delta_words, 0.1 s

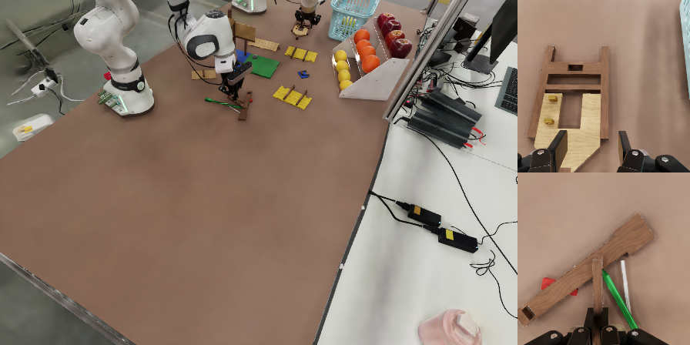R -52 817 981, 19 98 0, -70 13 -70, 8. L 327 795 1603, 18 82 54, 95 0 -31, 54. Camera 862, 5 82 58, 100 -6 0

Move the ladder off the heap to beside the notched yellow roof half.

R right 2 up 6 near 1 tipaway 0 close 8 L right 0 tipaway 0 open 1
